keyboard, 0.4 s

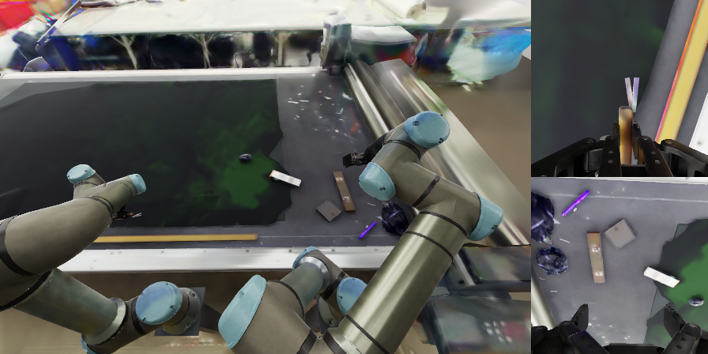R 313 551 486, -3 88 48, -100 -1 -3, 88. L -676 891 482, 0 100 -1, 27 -1 -96, 16. Camera 974, -1 78 62, 100 2 0

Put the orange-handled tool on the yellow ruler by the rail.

L> d34 f24 s116 e10 x16
